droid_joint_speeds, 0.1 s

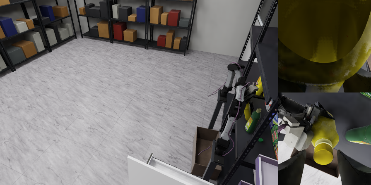R joints 85 113 120 -63 39 44, 129 50 248, 66 38 -65, 48 -88 -2, 55. L joints -47 83 28 32 35 41, 203 73 94, 11 -94 -32, -90 4 -43, 54. Camera -277 -1420 1267, -31 73 -61, 92 39 0

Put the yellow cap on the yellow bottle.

[-0.01, 0.00, 0.01, -0.01, -0.01, 0.00, 0.35, 0.00, 0.00, 0.00, 0.00, 0.00, 0.00, 0.83]
